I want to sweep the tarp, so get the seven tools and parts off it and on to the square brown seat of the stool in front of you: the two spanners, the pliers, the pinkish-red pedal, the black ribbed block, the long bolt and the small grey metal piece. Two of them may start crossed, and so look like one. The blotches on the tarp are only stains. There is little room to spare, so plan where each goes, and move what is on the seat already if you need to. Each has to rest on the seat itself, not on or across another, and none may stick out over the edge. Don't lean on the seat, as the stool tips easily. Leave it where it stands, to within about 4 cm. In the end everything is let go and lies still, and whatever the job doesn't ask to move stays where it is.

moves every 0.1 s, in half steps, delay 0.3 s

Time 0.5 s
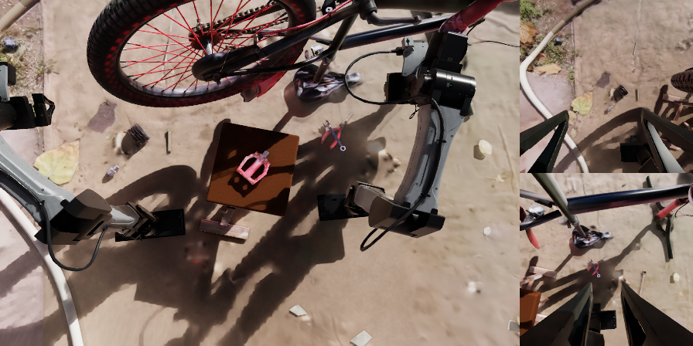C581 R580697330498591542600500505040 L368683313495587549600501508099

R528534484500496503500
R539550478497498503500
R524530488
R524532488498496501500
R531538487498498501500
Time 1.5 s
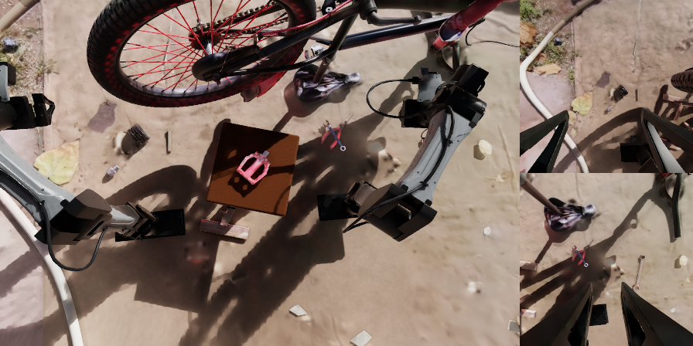C581 R596718319498596530600502498040 L368683313495587549600501508099

R528544487494498502500
R532542486493498501500
R541548484494500499500
R550562476492502499500
R534546482492498499500
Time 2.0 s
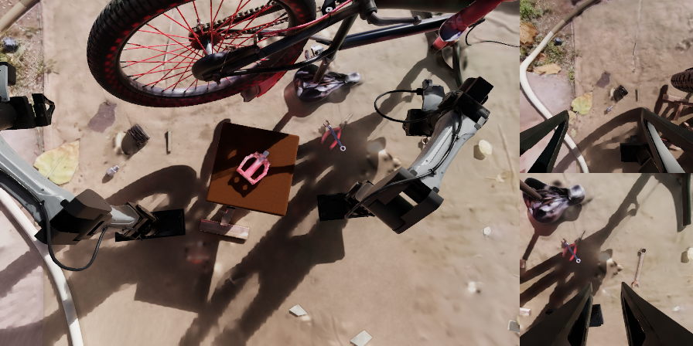C581 R603728316497597524600504496040 L368683313495587549600501508099

R534544482492498499500
R544548481493500498500
R552562472489502499500
R535546479492500499500
R535544479492498499500
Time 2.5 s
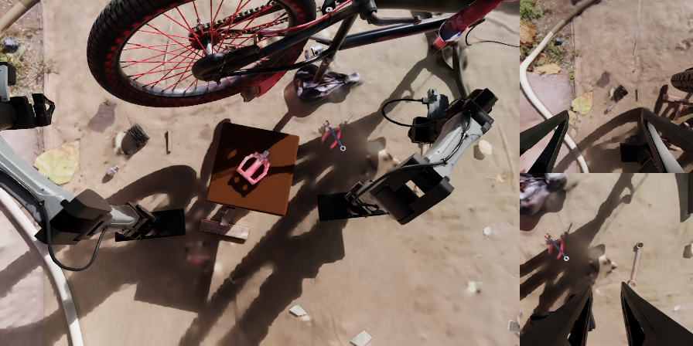C581 R611738312497598519600504493040 L368683313495587549600501508099

R543548480492500496500
R552564472489502499500
R533548477490500501500
R535546476490500501500
R542550478492502496500
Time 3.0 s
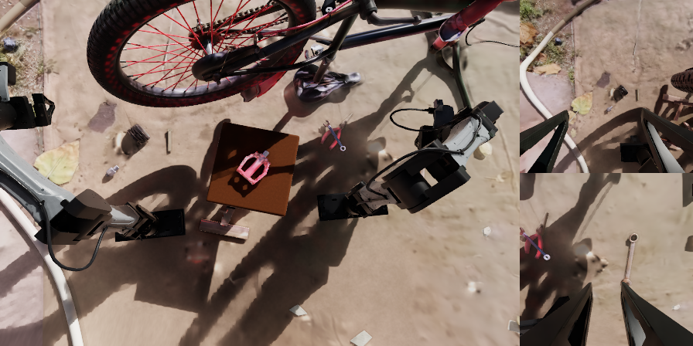C581 R620749308498599513599503490040 L368683313495587549600501508099

R552564472490504498500
R533546477490500501500
R530548477490500501500
R537550482492500496500
R543556480492502496500
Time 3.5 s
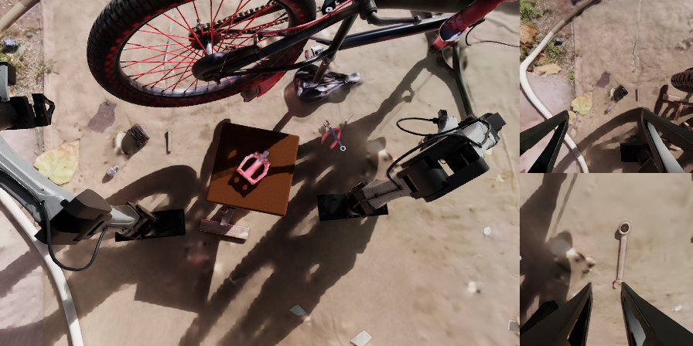C581 R628760303498600506599503486040 L368683313495587549600501508099

R534548482493500498500
R527540488
R522532495497498497500
R515528496
R512526495
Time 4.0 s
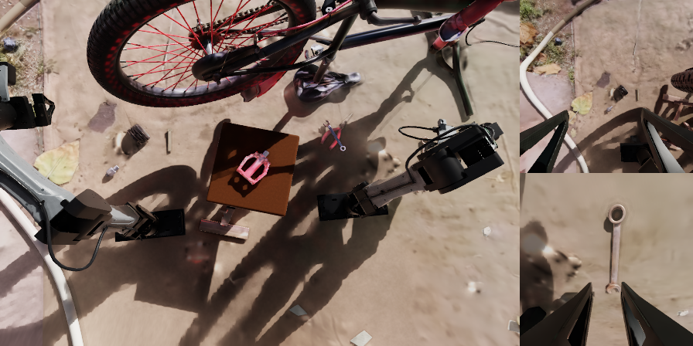C581 R633771299498600501599502485040 L368683313495587549600501508099

R510522497
R508522494
R506522495
R505524493498500501500
R503522495
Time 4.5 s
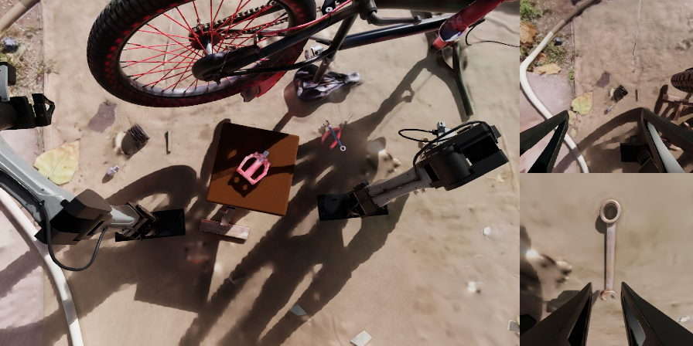C581 R636776299499600500599501485040 L368683313495587549600501508099

R502514496
R503508497
R503506497
R503506497
R503506497
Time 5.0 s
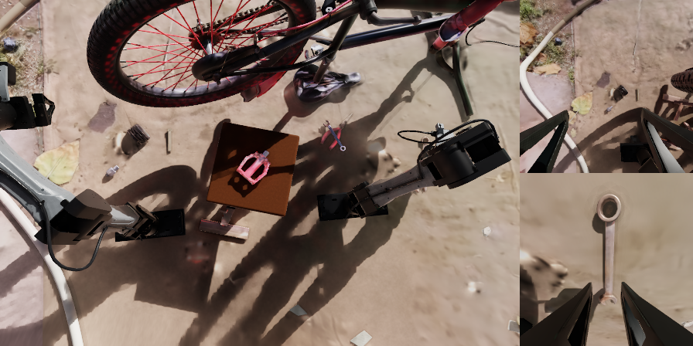C581 R636779299499600499599501485040 L368683313495587549600501508099

R502504496
R500504497
hold
hold
hold
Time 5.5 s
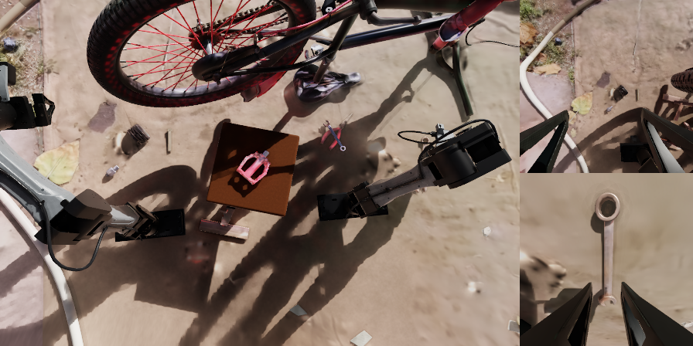C581 R636779298499600499599501485040 L368683313495587549600501508099

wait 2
R502510499500502500500
R504520499500504500500
R502526499
R499524498
R499518498
R499516498
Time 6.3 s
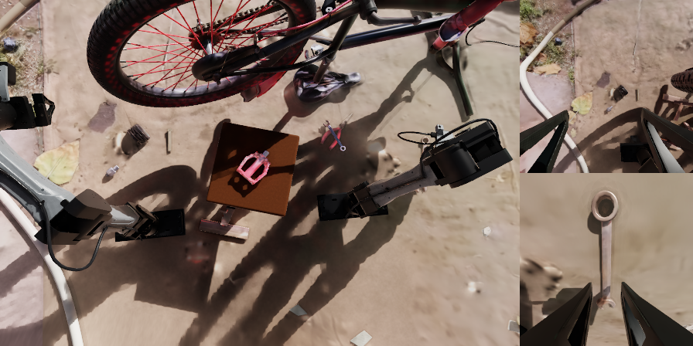C581 R637782298499600500599500485040 L368683313495587549600501508099

R499514498
R499514498
R499516498
R500510500
R499506498
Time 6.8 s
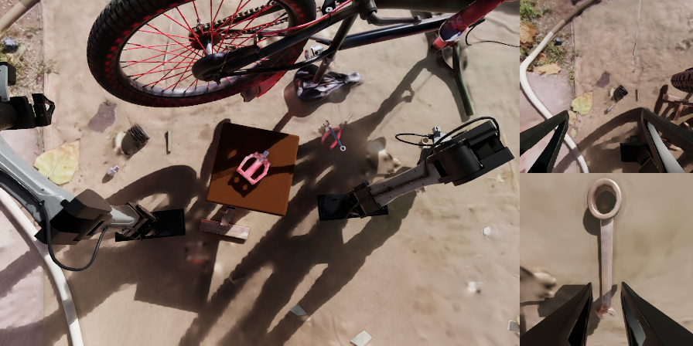C581 R637786298499600499599501485040 L368683313495587549600501508099

hold
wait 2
R500506500
R500512500
R499510498500502500460
R497506500498502501460
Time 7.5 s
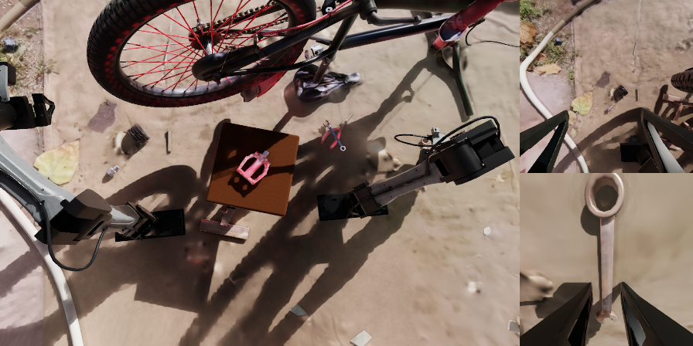C581 R637788298499600499599501484040 L368683313495587549600501508099

R493506498500502503485
R492500499500504503487
R492500499500502503487
R492500499500502503487
R486468499
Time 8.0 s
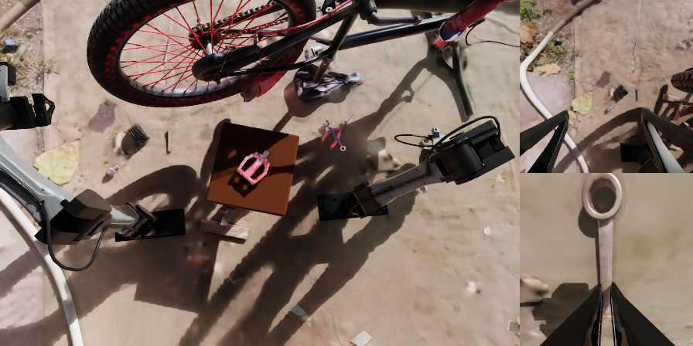C581 R638788298501600500599499484014 L368683313495587549600501508099

R480436501498498504490
R453404506498490501490
R446382519502480490490
R425382526504472489490
R410394526504468492490
R400408521502466493490
R396412519501464494490
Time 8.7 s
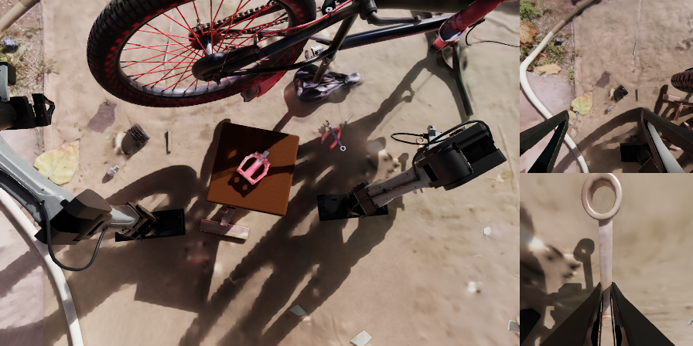C581 R628776297496600496599504489014 L368683313495587549600501508099

R409424519502470493490
R422436516503476495490
R429444512503480495490
R452458509502488496490
R451458510505488496490
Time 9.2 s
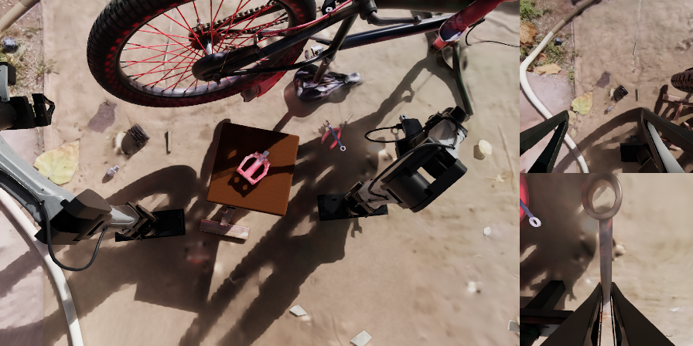C581 R606759300497600494599504515014 L368683313495587549600501508099

R441454508503486497490
R428444511504482499490
R449456514506490498490
R437446519509486498490
R413430521511480501490
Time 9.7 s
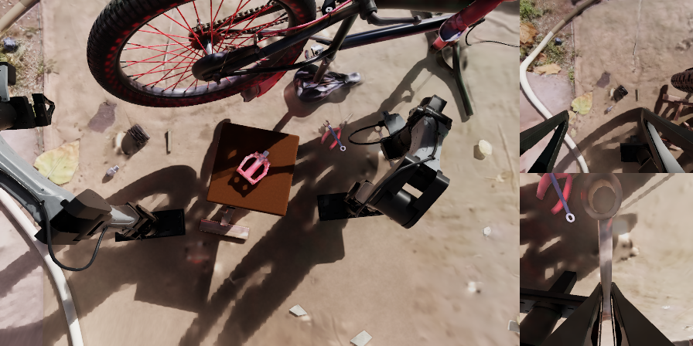C581 R593752300498599490596505529014 L368683313495587549600501508099

R394410526515474503490
R389402536519478505490
R386400532518480509490
R383398528517482511490
R381396524517482511490
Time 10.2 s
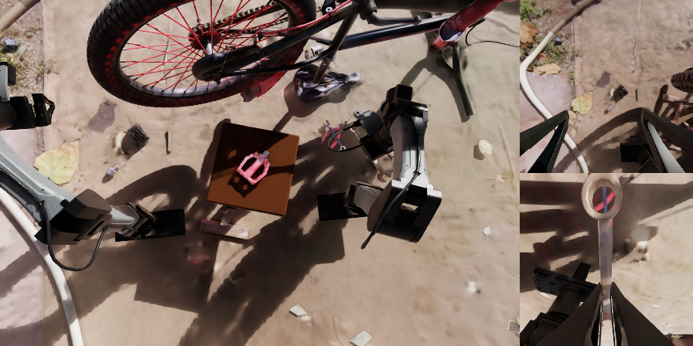C581 R576742299500599487588506548014 L368683313495587549600501508099

R379396520516482513490
R378402516513482513490
R375406513510482512490
R386422507507484512490
R399436504507486512490
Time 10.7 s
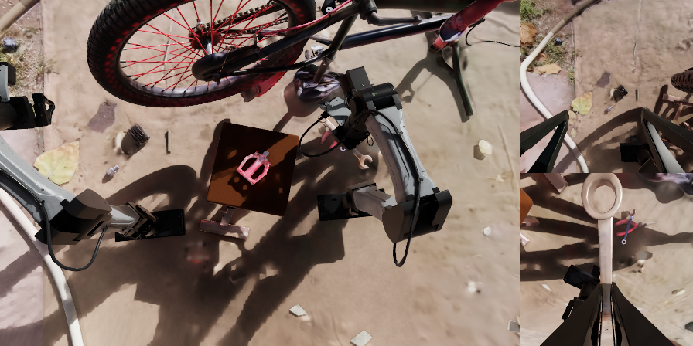C581 R554724304500600493574505567014 L368683313495587549600501508099

R408446499505486509490
R434456496505490509490
R431466495504488507490
R424470493505486506490
R407472495507480505490
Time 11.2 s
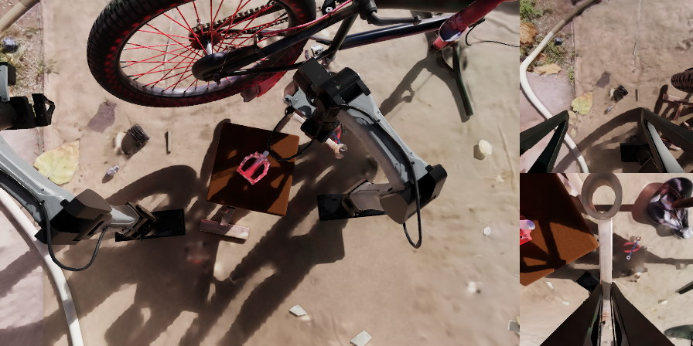C581 R533713306499600496562504578014 L368683313495587549600501508099

R432476494507486505490
R436482496505486503490
R428488495505484503490
R417494494507482502490
R441492495507486502490
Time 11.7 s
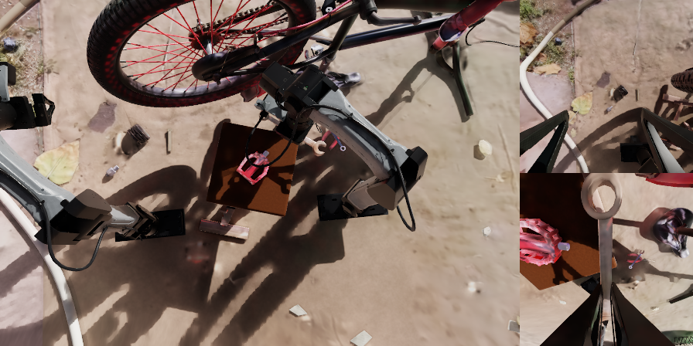C581 R519712306499600496552503586014 L368683313495587549600501508099

R448492500508490504490
R452490501508490506490
R449494501508490506490
R455494499507490505490
R466488500508494506490
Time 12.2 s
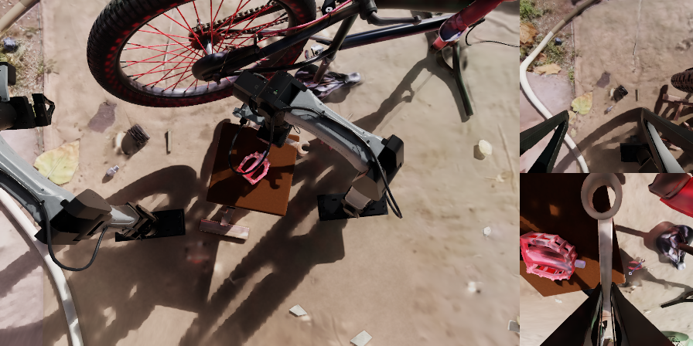C581 R508715304503600496542502591014 L368683313495587549600501508099

R472488500506494508490
R477490501506496508490
R477494501506496508490
R479498500505496506490
R483500496504496505490
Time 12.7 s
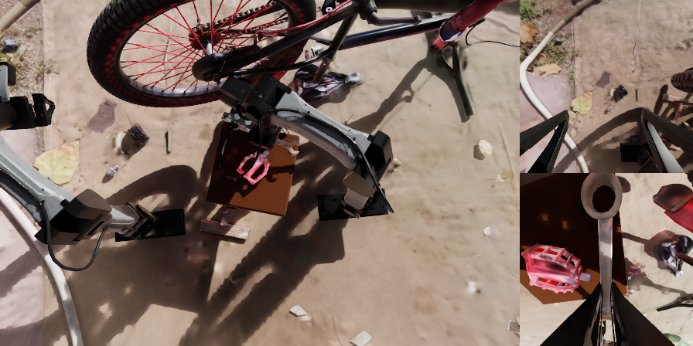C581 R503718304504600497538501592014 L368683313495587549600501508099

R486504493
R491502492
R494500492
R495496494
R495496494
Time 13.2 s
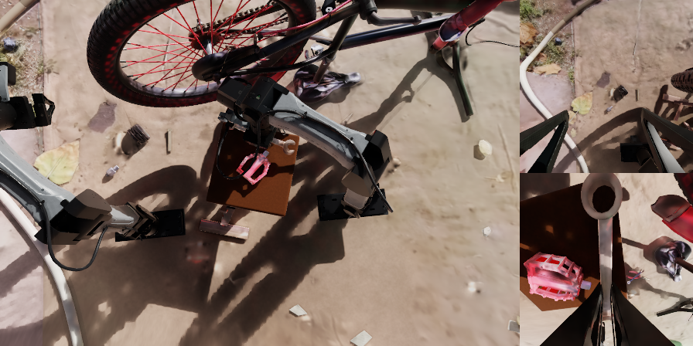C581 R500719305501600499537501593014 L368683313495587549600501508099

R496496493
R496496493
R498494494
R497494497
R499494498
R500494500
R500494500
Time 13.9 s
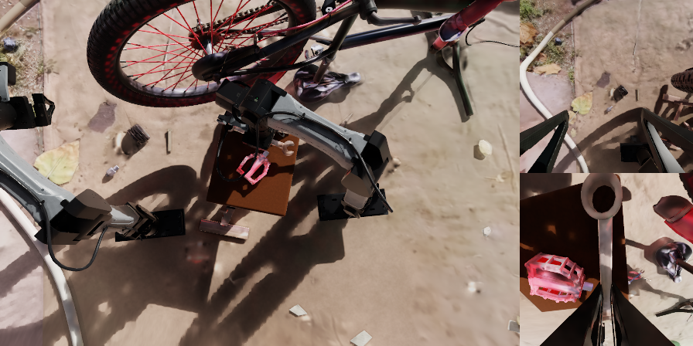C581 R499720304502600499536500593014 L368683313495587549600501508099

R500494500
R500494500
R500494500
R500494500
R500494500
R500494500
R496498501
R492502499
R493514498
R494524499
R503530497
R506522495
R505516496
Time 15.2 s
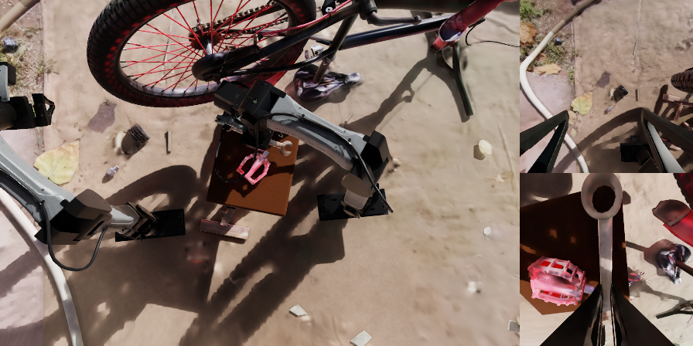C581 R498721305500600500536500593014 L368683313495587549600501508099

R503516497
R503518497
R506520498
R507518496
R507512496
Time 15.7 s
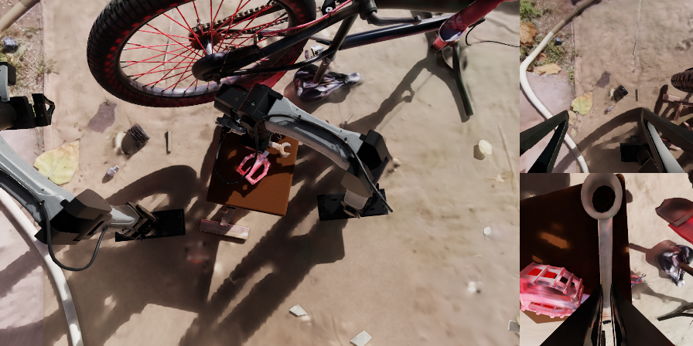C581 R497725305500600500536500593014 L368683313495587549600501508099

R506504498
R503500497
hold
R503500497
R503500497
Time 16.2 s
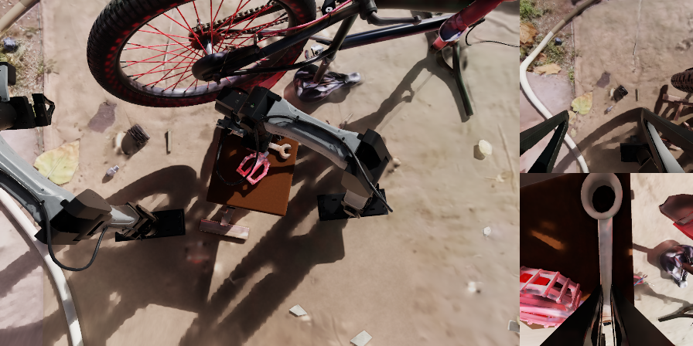C581 R498728304501600499536500593014 L368683313495587549600501508099

hold
hold
hold
hold
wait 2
R500504500
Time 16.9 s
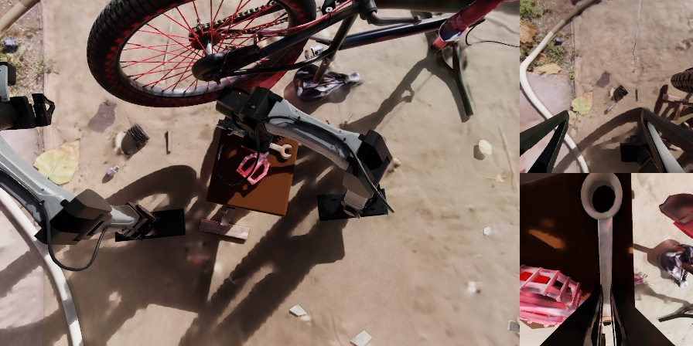C581 R498728304501600500536500593014 L368683313495587549600501508099

R500508500
R500508500499500498514
R502504499500500497510
R500502500500500497507
hold
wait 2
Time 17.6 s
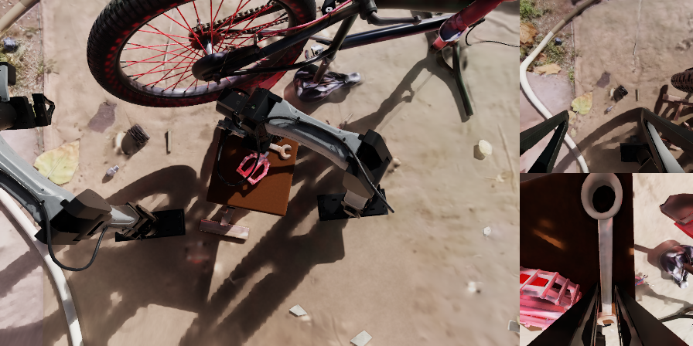C581 R498728304501600500536500593024 L368683313495587549600501508099

hold
R501484502
R501466502
R508442506
R516428513502500506500
R539436519504502507495
R559446527506502510495
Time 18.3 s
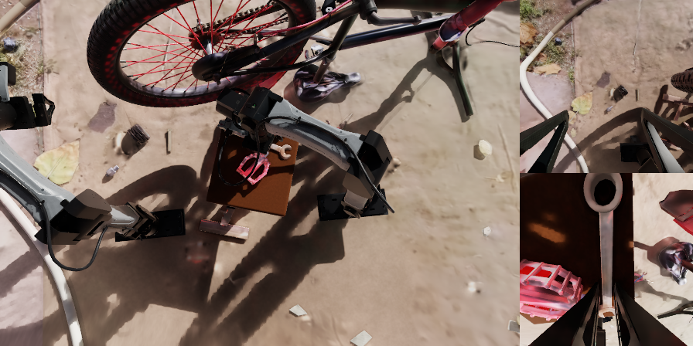C581 R499725303503600499536500593023 L368683313495587549600501508099

R573452528506502510500
R558472517
R563496513500498500500
R572510515496500498500
R589512519496502498500
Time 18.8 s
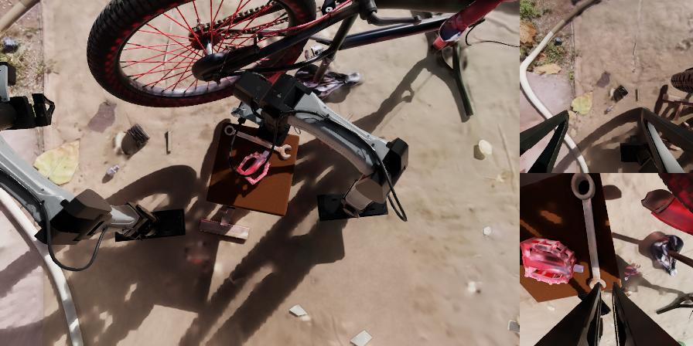C581 R508713307497600503540498592018 L368683313495587549600501508099

R561504514
R557514512497500503500
R563528516496502501500
R575536521493508501500
R551526515494502502500
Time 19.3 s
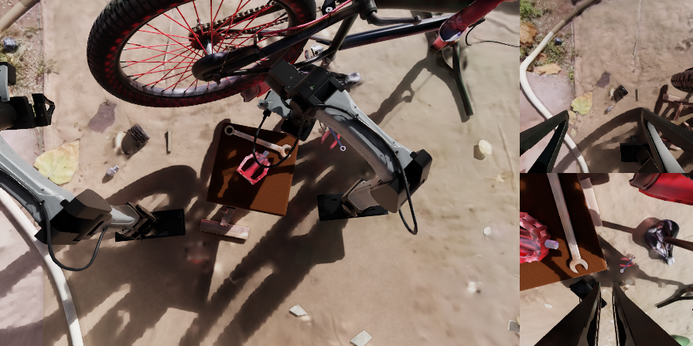C581 R523713310498600503544498590018 L368683313495587549600501508099

R544536512495504504500
R544550512497506505500
R556560511494512505500
R538544505493508504500
R531550506494508505500
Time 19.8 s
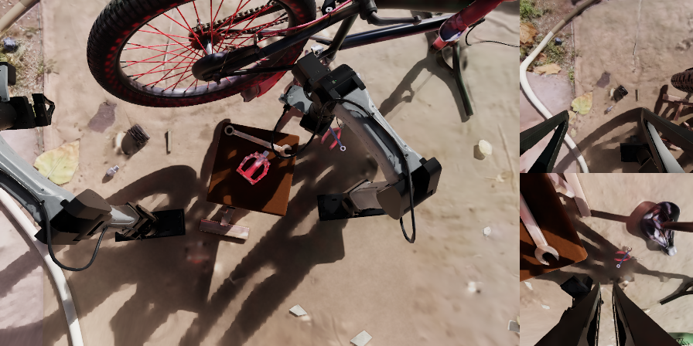C581 R535719314499600502551498586018 L368683313495587549600501508099

R528562508498512507500
R536576506497518505500
R526556499495512504500
R524556504495514504500
R526564509497518503500
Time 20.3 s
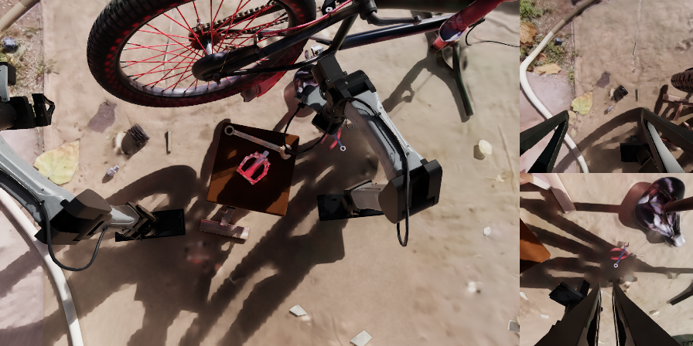C581 R544731317499600503560498580018 L368683313495587549600501508099

R535578510494524502500
R527562501491518502500
R527568501490520501500
R529574507490522501500
R538588508487528500500
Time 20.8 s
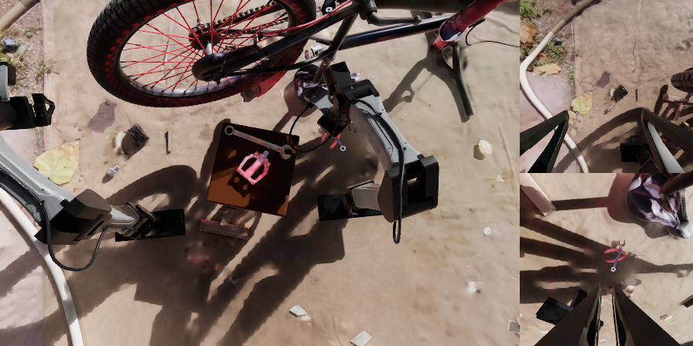C581 R550743320498600505569497572018 L368683313495587549600501508099

R530570498486522499500
R527570498489520499500
R528574505492520499500
R533580501489522499500
R530572493486518499500
